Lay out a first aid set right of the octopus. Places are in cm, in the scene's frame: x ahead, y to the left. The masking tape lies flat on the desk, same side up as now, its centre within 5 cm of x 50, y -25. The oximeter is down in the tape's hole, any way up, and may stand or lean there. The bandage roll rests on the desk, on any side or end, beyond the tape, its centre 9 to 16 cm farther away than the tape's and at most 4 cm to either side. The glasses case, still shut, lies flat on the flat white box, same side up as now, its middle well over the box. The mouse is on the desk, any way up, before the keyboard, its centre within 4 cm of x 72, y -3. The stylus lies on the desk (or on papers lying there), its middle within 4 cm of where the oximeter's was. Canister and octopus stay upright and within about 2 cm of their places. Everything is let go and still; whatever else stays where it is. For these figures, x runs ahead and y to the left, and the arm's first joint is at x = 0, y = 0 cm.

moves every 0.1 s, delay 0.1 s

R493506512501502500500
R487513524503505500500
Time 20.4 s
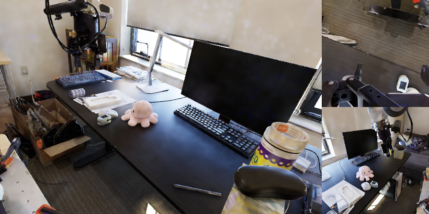C526 R441545397509594467412523541088e399436314

R476523544505508500500
R467532560506511500500
R461537570507513501500
R458540575507515502500
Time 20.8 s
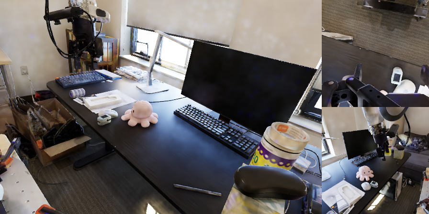C526 R434552409509596472416522549088e403437322

R458541577507516502500
R460541578507516502500
R461541579507515502494
R463541579506515501494
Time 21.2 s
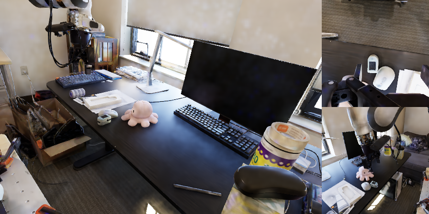C526 R422562427504597478423517561087e409440336

R464541579506515500495
R464541579506515500500
R463542579507515499500
R464542579507515499500
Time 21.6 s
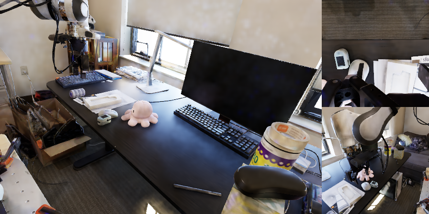C526 R410573448501599485432512572082e415449353

R465543579507515499500
R466543580507514499500
R467543580507514499500
R467543580507514499500
